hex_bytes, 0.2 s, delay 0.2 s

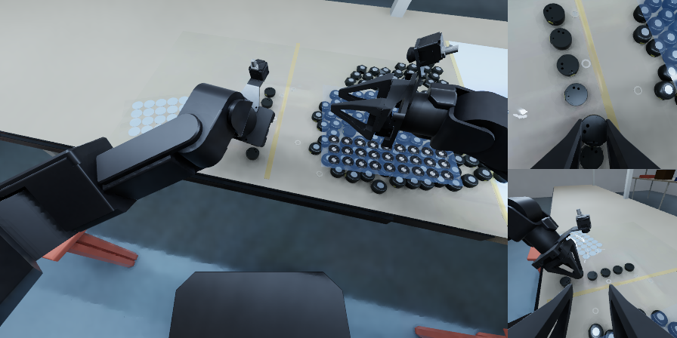R 147 267 282, -85 23 47, 49 1 87, 38. L 14 376 310, 38 82 43, 86 -15 -48, 24. Base. Camera 422, 0 87 50, 100 0 0

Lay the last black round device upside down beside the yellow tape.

8108097C47EB7A07ED9CE7A68228398697EE847DDC800800800
